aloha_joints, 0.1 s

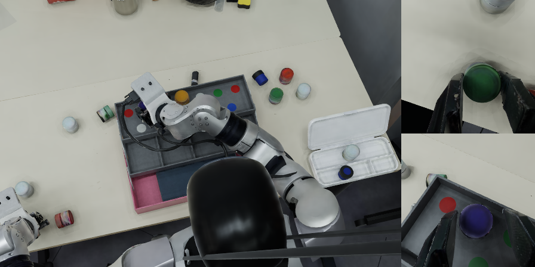R joints -72 1 30 18 73 61 -51, 371 109 113, 65 39 -65, 52 -86 1, 43. L joints 32 79 33 4 -89 60 6, 174 413 27, 39 14 -91, 35 -94 0, 32. Camera -66 72 950, 37 -8 -92, -20 -98 0
[0.561, 1.370, 0.582, 0.068, -1.555, 1.039, 0.099, 0.39, -1.254, 0.019, 0.530, 0.322, 1.272, 1.073, -0.898, 0.52]

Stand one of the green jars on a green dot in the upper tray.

[0.590, 1.378, 0.638, 0.063, -1.570, 1.064, 0.090, 0.27, -1.276, -0.050, 0.426, 0.222, 1.399, 1.196, -0.956, 0.68]
